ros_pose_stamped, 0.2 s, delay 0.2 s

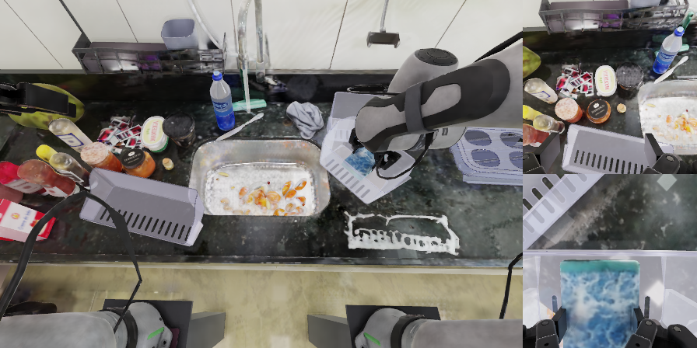R 461 -295 235, -1 0 -100, -74 -67 0, 66. L 351 362 563, 51 1 -86, -3 -100 -2, 88. Camera 74 -3 863, 47 2 -88, 2 -100 -1
right_pose: {position: {x: 0.4609, y: -0.2945, z: 0.2351}, orientation: {x: 0.914, y: -0.406, z: -0.002, w: 0.001}}
right_gripper: {position: 0.0663}
left_pose: {position: {x: 0.3509, y: 0.3616, z: 0.5629}, orientation: {x: -0.964, y: 0.016, z: -0.265, w: 0.007}}
left_gripper: {position: 0.0884}

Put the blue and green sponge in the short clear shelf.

right_pose: {position: {x: 0.4665, y: -0.2930, z: 0.1885}, orientation: {x: 0.912, y: -0.410, z: 0.001, w: -0.002}}
right_gripper: {position: 0.0266}
